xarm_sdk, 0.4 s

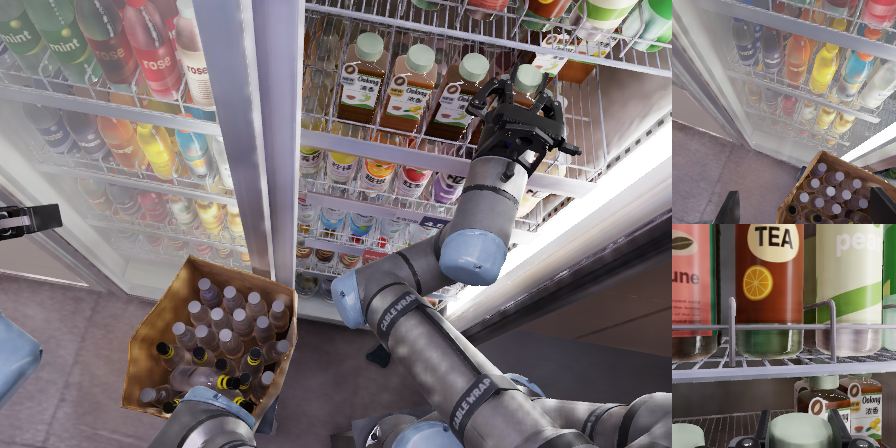R 489 -430 176, 84 -54 7, -54 -84 0, 41. L 379 278 139, 49 -1 -87, 1 -100 1, 88. Camera 85 -12 695, 38 -16 -91, -19 -98 9
right.set_servo_cartesian([488.7, -430.3, 176.3, -1.8, -86.0, 148.9])
right.set_gripper_position(397)
left.set_servo_cartesian([379.1, 278.2, 139.2, 179.1, -29.0, 1.2])
left.set_gripper_position(849)

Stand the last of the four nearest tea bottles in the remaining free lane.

right.set_servo_cartesian([489.2, -431.0, 172.4, 2.0, -86.9, 145.1])
right.set_gripper_position(9)
left.set_gripper_position(850)
